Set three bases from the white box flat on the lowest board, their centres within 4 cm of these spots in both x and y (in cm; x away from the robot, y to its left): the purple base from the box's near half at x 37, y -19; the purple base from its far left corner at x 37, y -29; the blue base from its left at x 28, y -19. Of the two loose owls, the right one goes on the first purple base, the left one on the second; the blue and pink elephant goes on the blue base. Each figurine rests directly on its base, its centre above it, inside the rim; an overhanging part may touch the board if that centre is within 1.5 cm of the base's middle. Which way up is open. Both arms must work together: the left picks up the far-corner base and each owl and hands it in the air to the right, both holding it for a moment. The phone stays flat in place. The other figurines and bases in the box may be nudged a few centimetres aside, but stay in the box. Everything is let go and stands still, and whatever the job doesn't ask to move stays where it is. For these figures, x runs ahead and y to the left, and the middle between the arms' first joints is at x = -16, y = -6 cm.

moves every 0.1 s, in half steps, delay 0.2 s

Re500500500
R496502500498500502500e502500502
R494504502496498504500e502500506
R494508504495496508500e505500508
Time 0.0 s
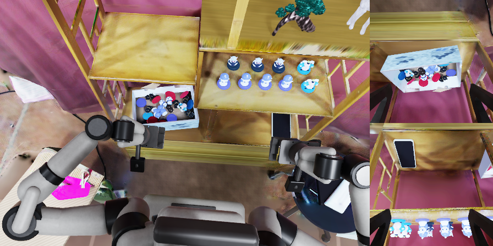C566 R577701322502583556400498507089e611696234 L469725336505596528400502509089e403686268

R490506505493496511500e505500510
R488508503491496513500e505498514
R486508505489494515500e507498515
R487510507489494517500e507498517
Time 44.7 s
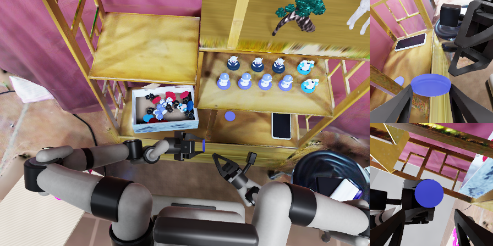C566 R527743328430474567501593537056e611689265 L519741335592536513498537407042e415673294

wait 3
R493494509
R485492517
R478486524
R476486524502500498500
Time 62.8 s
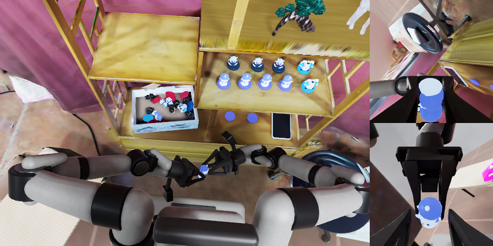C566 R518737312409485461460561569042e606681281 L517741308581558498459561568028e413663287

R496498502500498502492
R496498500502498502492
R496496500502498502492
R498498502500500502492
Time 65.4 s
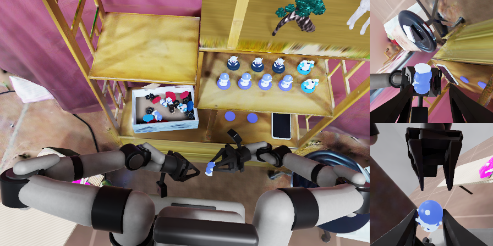C566 R525740316408489463465561571029e607680280 L509739316578563501448563558038e412659284

R533520531509522485500 L472518553483480515492
R530516526507518487500 L476514550491484513494
R530518524507518489500 L478514544489484513500
R535522529509522485500 L472520553483478515500
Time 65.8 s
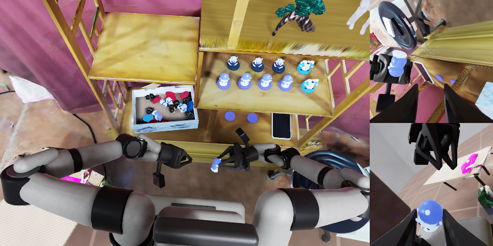C566 R531743320404498474478561576029e608678278 L504742326571570506436561546027e413659286

R532518523507518487500 L476516550491482513500
R534518523507518487500 L478514544489484513500
R535522529509522485500 L474518550483480515500
R530518522507518487500 L476514550489484513500
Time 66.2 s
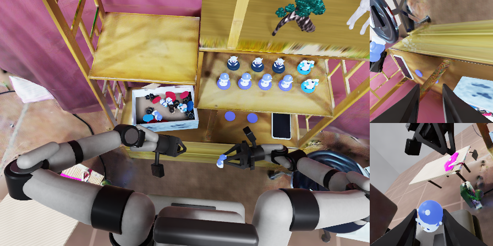C566 R536746325401506486492559581029e609676275 L500746333564577506426559531026e414659289

R534522521507518485500 L478512544489482513500
R538526527509522483500 L474516550483474515500
R549530532508526481500 L465516565486470519500
R549530530508528479500 L467512561486472519500
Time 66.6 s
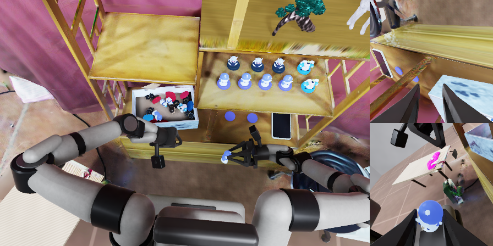C566 R542750331401516500509554583029e610675274 L494749344554584508416553512026e416660293

R547530530510528479500 L471512557485472517500
R547530528510526481500 L471512559485470517500
R541526531509526483500 L471514559485470517500
R541528531508526481500 L471512561485470517500
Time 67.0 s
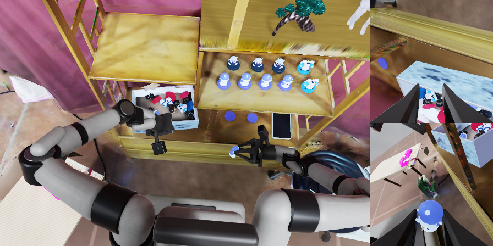C566 R551756338406529520532546583029e611673272 L487752355540591508409541488026e419662298

R529526532508526481500 L471512561485470517500
R519524535508526481500 L471512559485470517500
R507520536509526483500 L473514557485470517500
R499516536511524485500 L474514554485470517500
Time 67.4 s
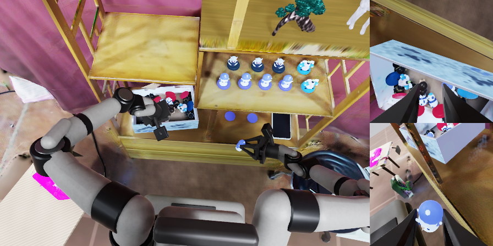C566 R558761345418541540554535576029e611673271 L480755368526596505410526465026e424664304

R491512537511524485500 L478516550487472517500
R493514539511524485500 L482522544487472517500
R493516535509524485500 L485528537486472519500
R495514537509522485500 L487528535488472519500
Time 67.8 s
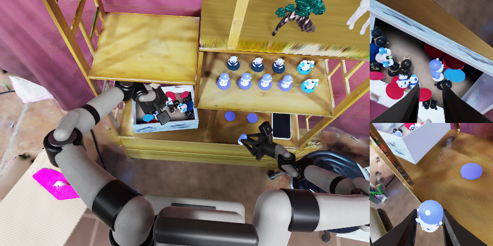C566 R560765353432547557571523566029e610675273 L475757379512599501417511445026e429667310

R492508519505512492500 L496518520493484511500e519524516
R492510519505512492500 L497516516493486509500
R498516522505518490500 L488522519493484511500
R494514519503514492500 L491522517495486510500
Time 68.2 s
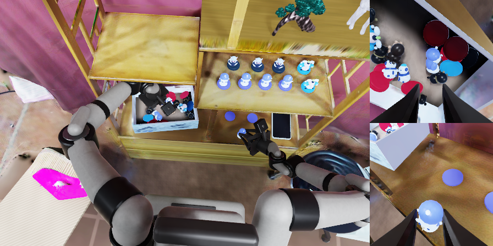C566 R560766360445549568581512557029e609677276 L472760384503600495426499433026e435672314

R493514515503510494500 L497520508497492506500
R499510516503512492500 L497516506496496504500
R499510514503510494500 L492516505496496504500
R497506512504508496500 L494514502
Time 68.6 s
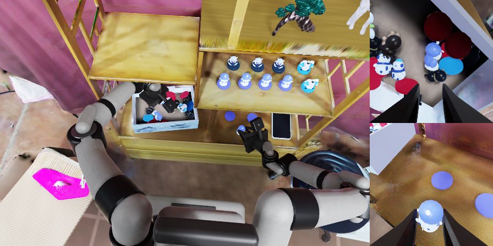C566 R560768363454550574587506549029e608680278 L472763387498600493431493428026e438674317

R499506512504508496500 L496514502498496502500
R499504510502504496500 L496510502
R499504510502504496500 L494510501
R503502512504506496500 L494512499
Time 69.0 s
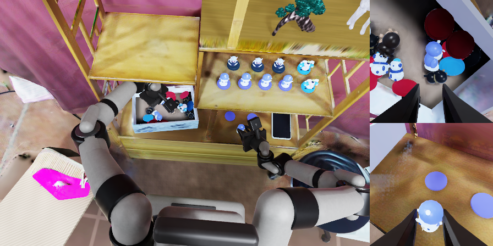C566 R559770365459550576589503546029e607682280 L471765388497600491432492427026e440676317

R501502514504506496500 L494514499
R499502508 L496510500
R500500504 L496504502
L498502502
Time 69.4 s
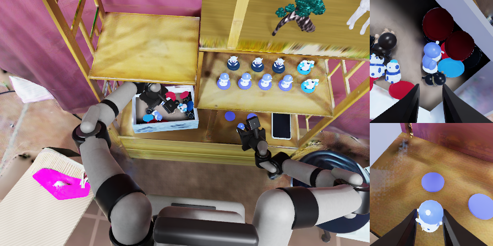C566 R559770366463550578590500543029e606683281 L471767387496599491432491427026e440677318

L496502502
L496502502
L496502502
hold
hold
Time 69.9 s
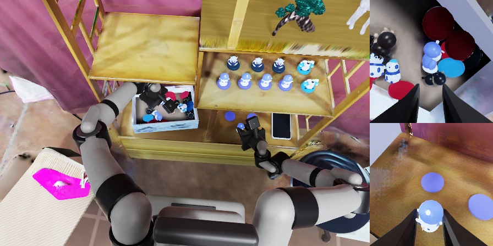C566 R559770366463550578590500543029e606683281 L470767387496600491433491427026e440677318

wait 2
R495500508 L502502498502506498509
R493502517 L502506496504510496509
R485504533 L501514492507518493506
R480506544 L497520488509522491500
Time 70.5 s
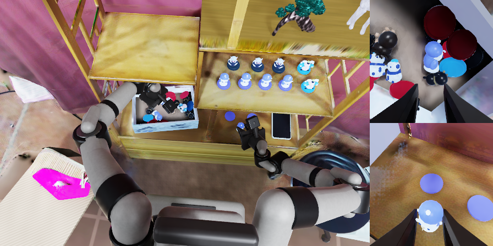C566 R559770369463550579590499543029e605684283 L471768388499600494429495430034e439677317

R472506553 L499532486503518494500
R468508551 L499540488500510498500
R470510545 L501540492
R473512538 L505534494
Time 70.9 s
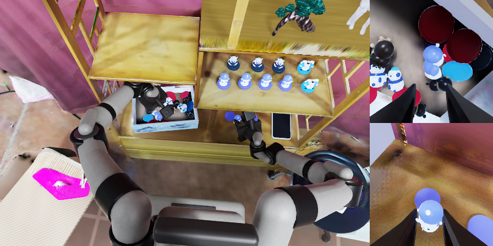C566 R556771379464549579591498542029e602688287 L470773386501600497423499437034e438679317

R482516526 L504522498
R487516513 L502514498
R490516503 L510506505
R494512501 L517502511
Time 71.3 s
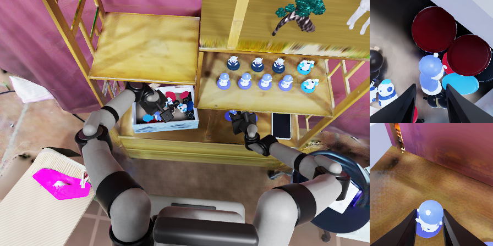C566 R553773385464549579591499542029e599691291 L470778386501600497422499437034e440683317

R496506500498500502519 L516500505
R498502500500500502519 L508500497
R496500500500498500512 L498502496
L498502496
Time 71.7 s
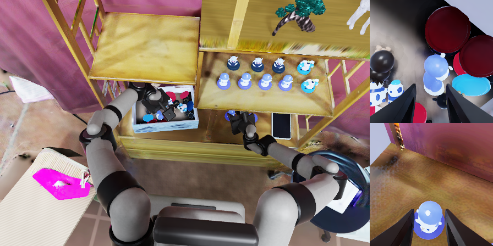C566 R552774385464550579591499542046e598693291 L473778388502600498422500437034e442684318

L498502496
hold
L500504498
L500508498
